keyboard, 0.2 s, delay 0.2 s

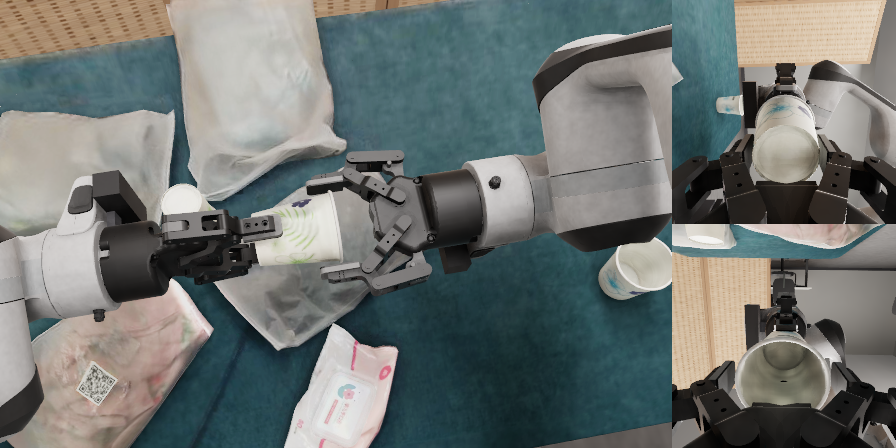R -16 555 225, -99 0 -17, 17 0 -99, 85. L -65 556 214, 99 -1 17, 0 -100 0, 55. Camera 783, 0 92 38, 100 0 0

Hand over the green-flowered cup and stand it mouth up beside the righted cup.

R> x16 L> d1
